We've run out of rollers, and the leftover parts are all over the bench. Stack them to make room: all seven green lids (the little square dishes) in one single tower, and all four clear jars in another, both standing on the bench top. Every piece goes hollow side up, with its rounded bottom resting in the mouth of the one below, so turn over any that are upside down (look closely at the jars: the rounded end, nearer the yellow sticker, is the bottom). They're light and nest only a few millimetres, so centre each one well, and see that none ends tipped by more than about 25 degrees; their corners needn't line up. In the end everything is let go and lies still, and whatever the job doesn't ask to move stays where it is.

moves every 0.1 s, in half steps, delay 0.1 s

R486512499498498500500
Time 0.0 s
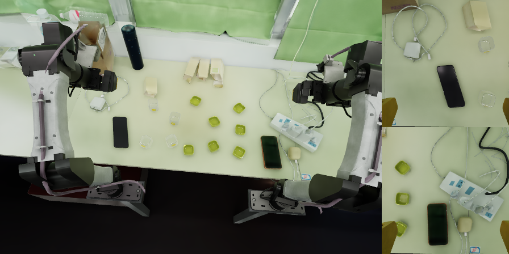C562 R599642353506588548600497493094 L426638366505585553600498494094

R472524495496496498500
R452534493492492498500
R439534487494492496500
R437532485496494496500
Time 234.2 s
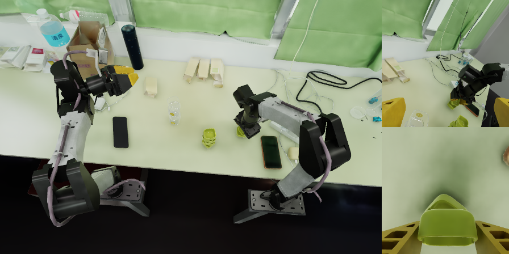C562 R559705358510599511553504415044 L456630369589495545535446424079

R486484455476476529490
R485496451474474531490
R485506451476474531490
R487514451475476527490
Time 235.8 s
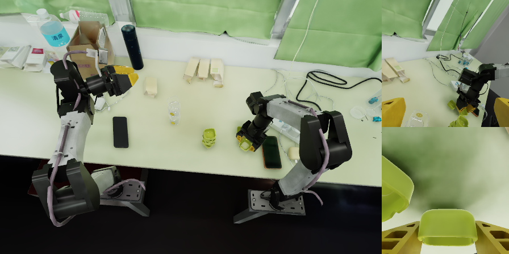C562 R559710342485596478571495430044 L456630369589495545535446424079

R498506496
R498506496
R498506496
R498504498
hold
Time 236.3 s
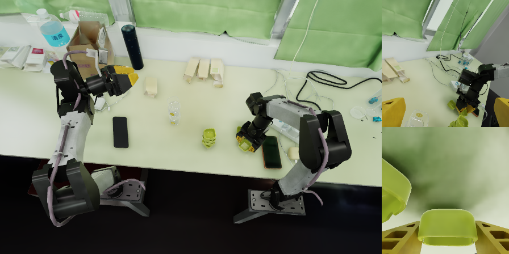C562 R558711341484596477571495430044 L456630369589495545535446424079

hold
hold
R500500502500500500517
R500500502500500500517
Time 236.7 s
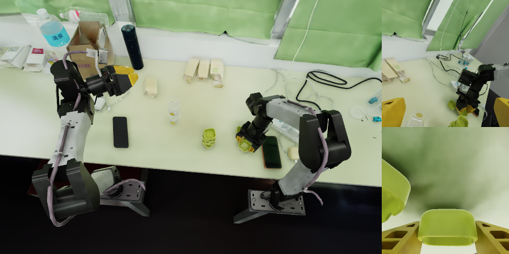C562 R558711341484596477571495430046 L456630369589495545535446424079

R500500502500500500512
hold
hold
hold
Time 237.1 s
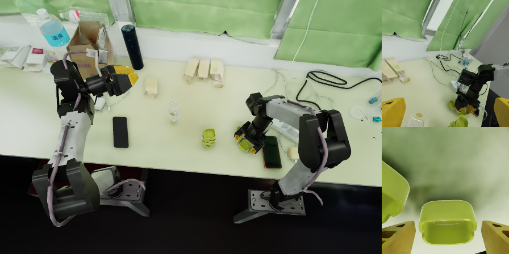C562 R558711341484596476571495430060 L456630369589495545535446424079

R500480502
R500464502
R498438506
R495418518510500501500
R494420530522486499500
R494430538530474496500
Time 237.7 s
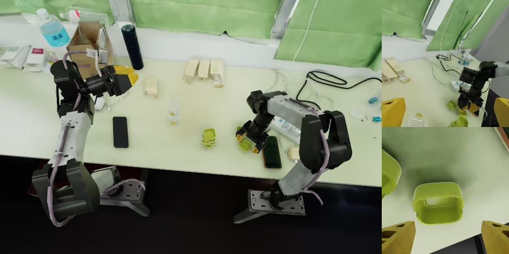C562 R559705339485595472571491430060 L456630369589495545535446424079

R496448542534462490500
R494460542535456486500
R497466548537452484506
R499470552537452484506
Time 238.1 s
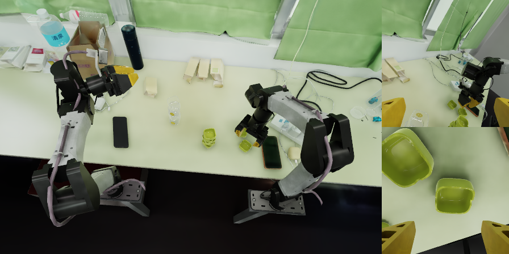C562 R558700343491598481581496442061 L456630369589495545535446424079

R497472558539450484507
R497476554539450484500
R498476542529464488500
R500480534525468489500
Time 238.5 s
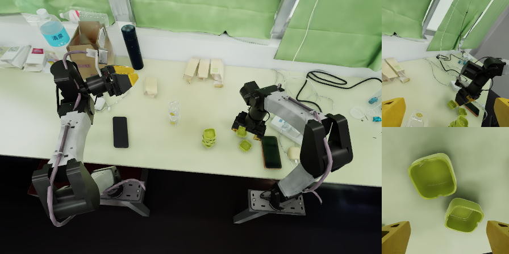C562 R558701350499600494592498462069 L456630369589495545535446424079

R500482530525470489500
R497486528525470489500
R501488518519474489500
R502492508515478489500
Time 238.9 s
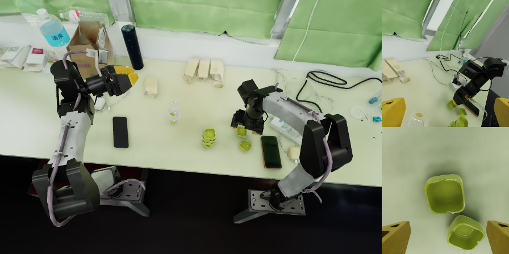C562 R558702355503600505597499474069 L456630369589495545535446424079

R502496506516480491500
R500500504516482491500
R502496502514486493500
R500490500510490493500
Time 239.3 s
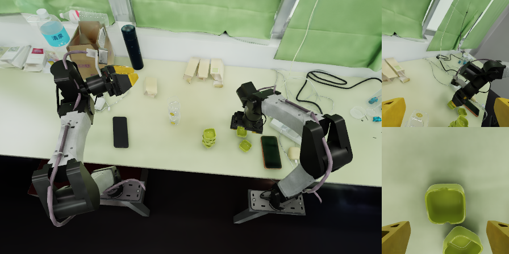C562 R559704356505599509598497483069 L456630369589495545535446424079

R500484500508492496500
R498482502508494498500
R498482502508496498500
R498482502508496498500
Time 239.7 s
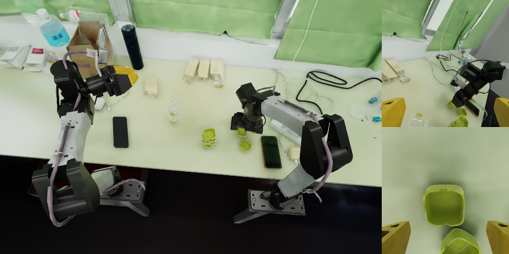C562 R559705356506599510599496485069 L456630369589495545535446424079

R498484502508498498500
R500490500
hold
hold
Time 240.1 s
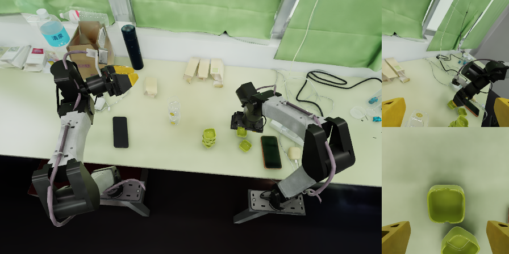C562 R559702356506599514599496487069 L456630369589495545535446424079

hold
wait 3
R500518504
R500534508
R502538506
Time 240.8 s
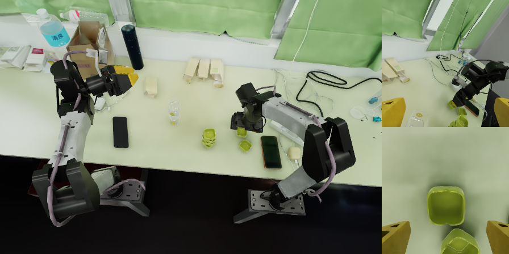C562 R559703357506599516599496487069 L456630369589495545535446424079

R504542502494500498500
R506544500492500498500
R508544500492500496500
R506540500492500498500
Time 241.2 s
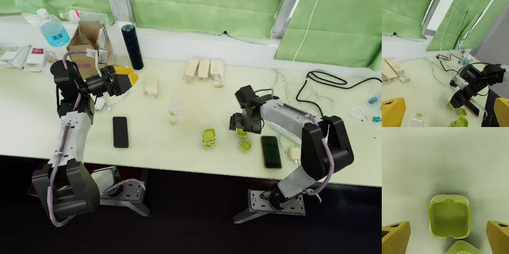C562 R558707358505598517599497487069 L456630369589495545535446424079

R506536500492500498500
R508536498492498498500
R508536498492500498500
R508536498492500498500
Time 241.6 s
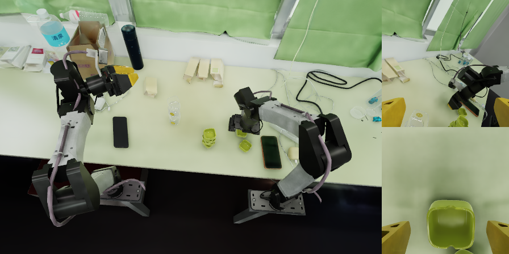C562 R558710358505598518599497487069 L456630369589495545535446424079

R508530498492500498500
R508524496492500498500
R508520498492500498500
R508520498492502498500
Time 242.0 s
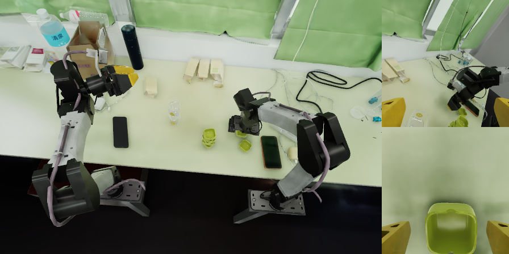C562 R558712358505598517599497488069 L456630369589495545535446424079

R508520498492502498500
R508520498492502498500
R506514500
R502506500
hold
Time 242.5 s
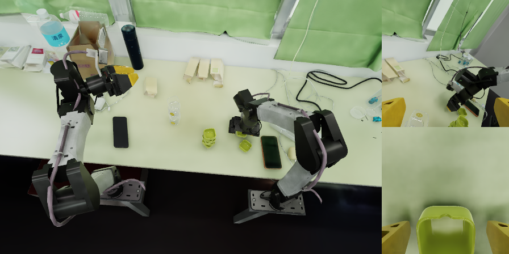C562 R559714358507599514599495487069 L456630369589495545535446424079

hold
hold
R498498502500500500467
R498498502500500500467
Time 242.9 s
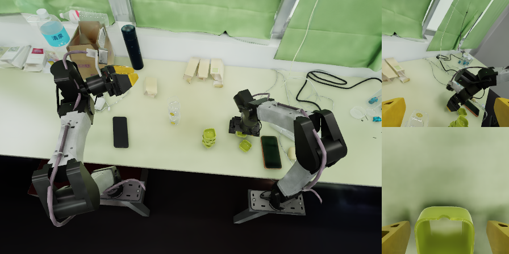C562 R559714358507599514599495487061 L456630369589495545535446424079

R498498502500500500484
R498498502502500500493
R498498504502500500493
R498498502500500500493
R498480502
R498462502
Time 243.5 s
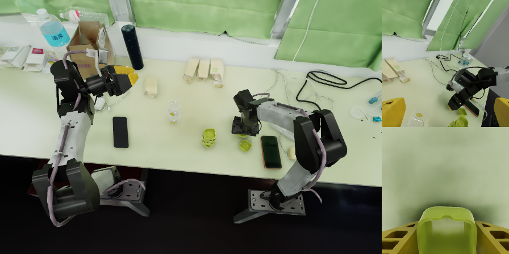C562 R559714358507599513599495487043 L456630369589495545535446424079

R486438505504486502490
R474416505508474504490
R456402500512460505490
R440396497514450507490
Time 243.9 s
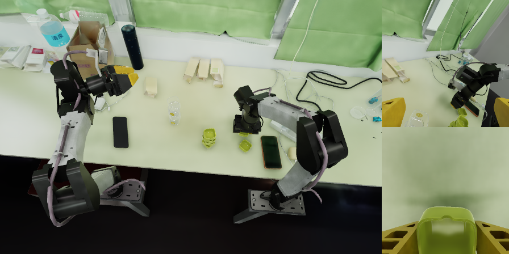C562 R559708356508599509599492493043 L456630369589495545535446424079

R429402490512446507490
R427408486510444507490
R425410482508444508490
R423410480508444508490
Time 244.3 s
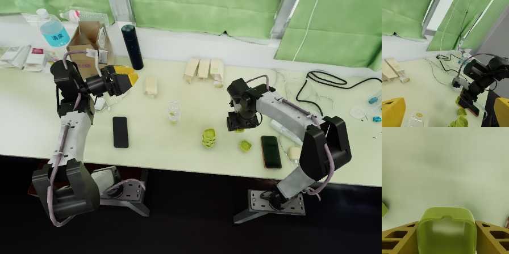C562 R550695353504599511598494520043 L456630369589495545535446424079

R421412478510444507490
R419418476508444508490
R418426472506444506490
R414434472506444506490
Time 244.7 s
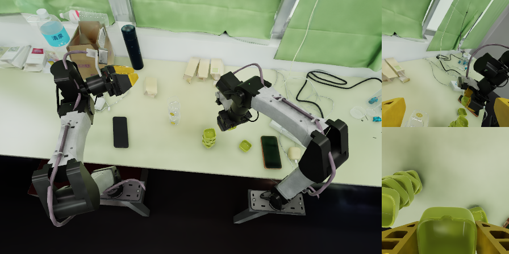C562 R539682349498599513588495546043 L456630369589495545535446424079

R425464474504450504490
R439484477502460502490
R455496480500468500490
R461496484500474502490
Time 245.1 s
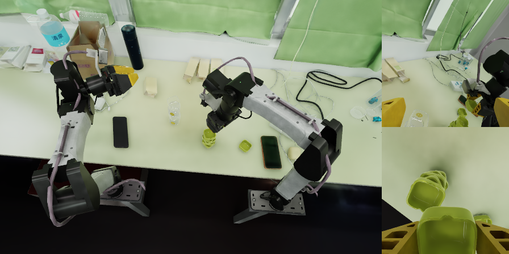C562 R529676346494599513575496566043 L456630369589495545535446424079

R467494486500478502490
R475500487500484502490
R483506491500488502490
R488512493500490502490
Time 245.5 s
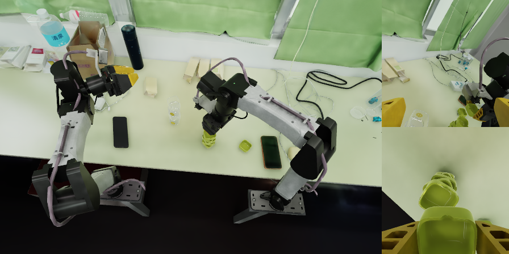C562 R526676345493599512569496573043 L456630369589495545535446424079

R488518493500490502490
R491522490500490502490
R495522486498492500490
R497516486498494498490
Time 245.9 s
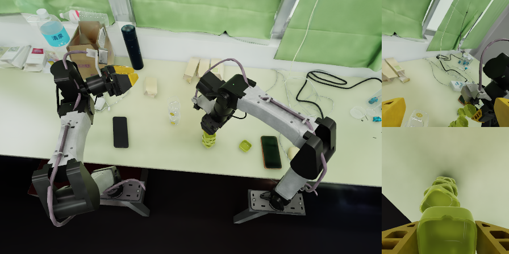C562 R524677346491599513567496574043 L456630369589495545535446424079

R497510486
R497508488
R497508488
R497508488
R497508490
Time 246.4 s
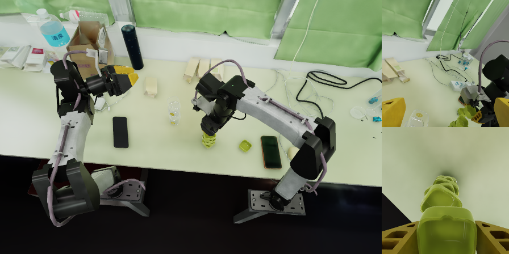C562 R524678345492599513566496575043 L456630369589495545535446424079

R500504494
hold
hold
R500494500
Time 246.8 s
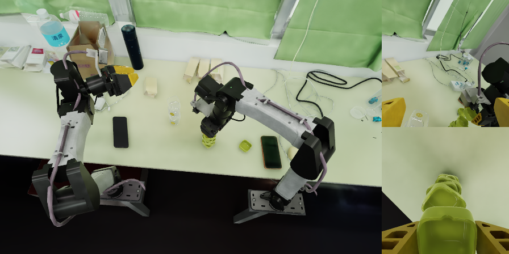C562 R524680344492599512565496576043 L456630369589495545535446424079

R500494500
R500494500
R500494500
R500496500
R500496500
R500496500
R498508500
R496520500
R496526496
R498528496
R498524498
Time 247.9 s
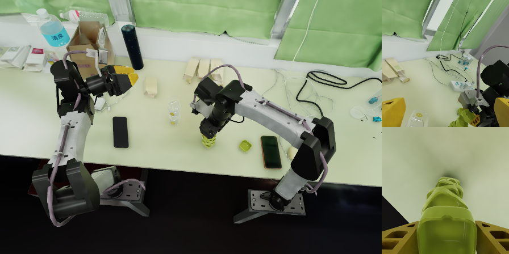C562 R523682344491599513565496576043 L456630369589495545535446424079

R500522498
R500520498
R500522498
R500522498
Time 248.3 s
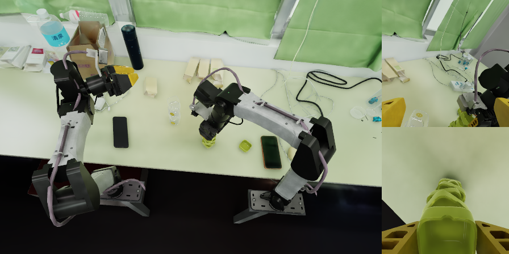C562 R523685344491599513564496577043 L456630369589495545535446424079

R502518498
R502512498
R500510500
R500508500
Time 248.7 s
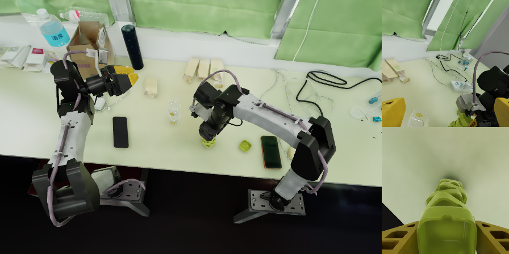C562 R523686344491599513564496577043 L456630369589495545535446424079

R500508500
R502508498
R502508500
R502506500
R500504502
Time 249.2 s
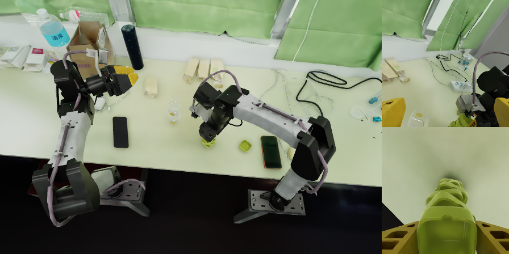C562 R523687344491599513564496577043 L456630369589495545535446424079

R500504502
R500504502
R500504502
R500504500
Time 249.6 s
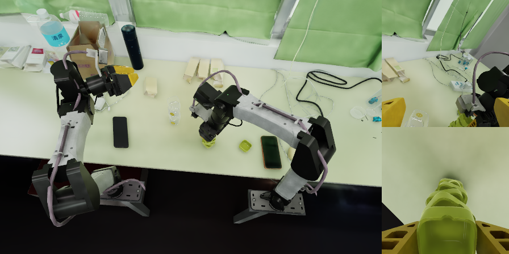C562 R523687344491599513565496576043 L456630369589495545535446424079

R500504502
R500504502
hold
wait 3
R500500500500500500535
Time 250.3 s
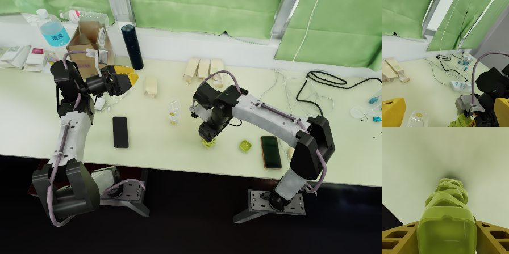C562 R523687344491599512565496576043 L456630369589495545535446424079

R500500500500500500535
R500500500500500500520
hold
hold
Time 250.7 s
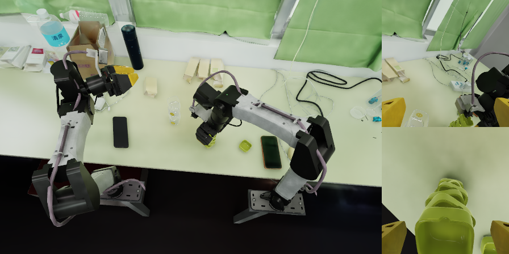C562 R523687344492599512565496576077 L456630369589495545535446424079

hold
R500482500
R500466500
R498442502
R490420509504500506500
R510418507504500506500
R530426504504502506500
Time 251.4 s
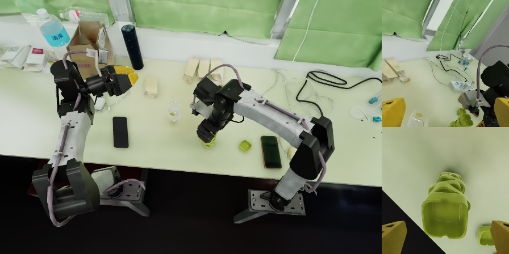C562 R524680343493599511565496576077 L456630369589495545535446424079

R554460501504502506500
R572478502506502508500
R584496494506500508500
R560500491502496506500
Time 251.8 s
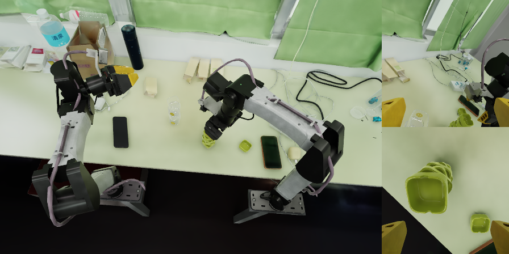C562 R532677343494599511568496574077 L456630369589495545535446424079

R556512489502494504496
R560524491502494506500
R575532486
R554516489502496504500
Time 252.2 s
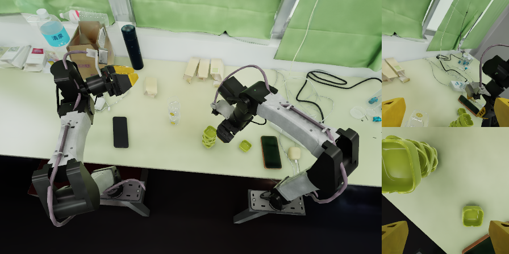C562 R543682343494599511569496573074 L456630369589495545535446424079

R550518489502494504500
R552528491502496506500
R567540488
R548524489502494504500
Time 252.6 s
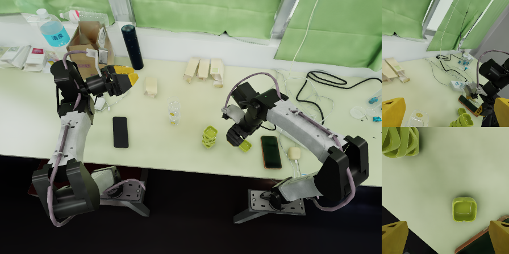C562 R552688342494599511570496571074 L456630369589495545535446424079

R538524490502492504500
R532524494504494506500
R536528492502496506500
R532522492502496504500
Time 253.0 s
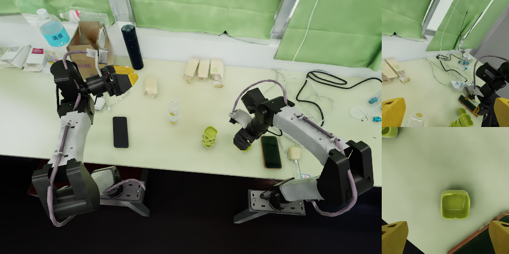C562 R559695341494599511570497571074 L456630369589495545535446424079

R524514493502494504500
R516506493504494506500
R510506495504494506500
R506506498504496506500
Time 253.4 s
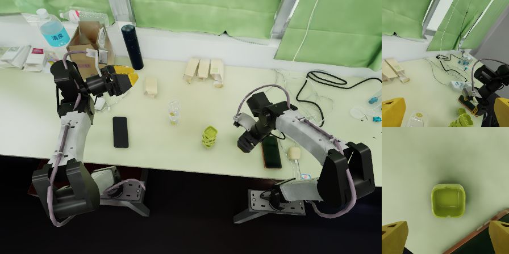C562 R563699340494599511570497571074 L456630369589495545535446424079

R506508498502496504500
R506508496
R506510496
R504510498
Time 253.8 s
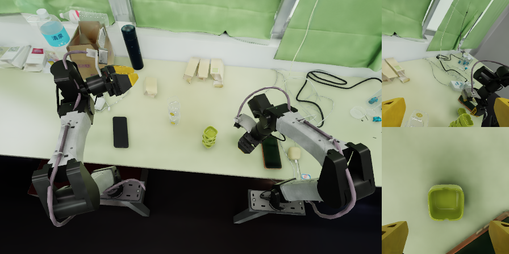C562 R564701341493599512570496572074 L456630369589495545535446424079

R504504496
R502502496
R502500496
R502500496
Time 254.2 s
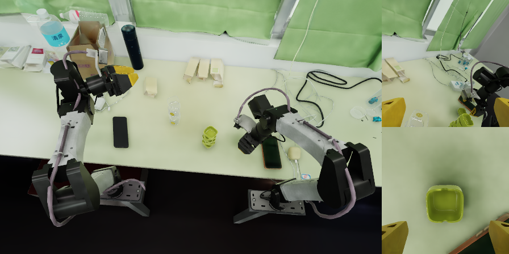C562 R564702341493599512569496572074 L456630369589495545535446424079

R502500496
R502500496
hold
R500496498
R500496500
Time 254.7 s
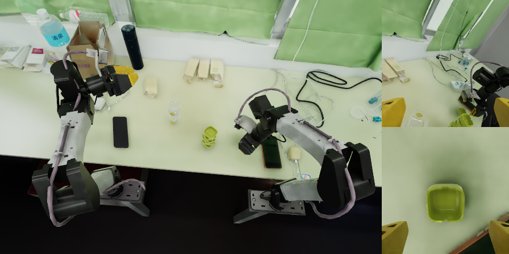C562 R565703340492599511569497572074 L456630369589495545535446424079

R500496500
R500496500
hold
hold
